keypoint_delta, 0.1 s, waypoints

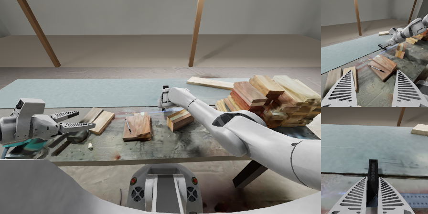R 22 612 710, -6 73 69, 100 1 7, 28. L -334 416 387, 49 53 69, 82 0 -57, 116. Base. Camera 668, 0 67 75, 100 0 0

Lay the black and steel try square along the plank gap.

R501517499529501502473501498 L500500501503501497496499503 B500500500
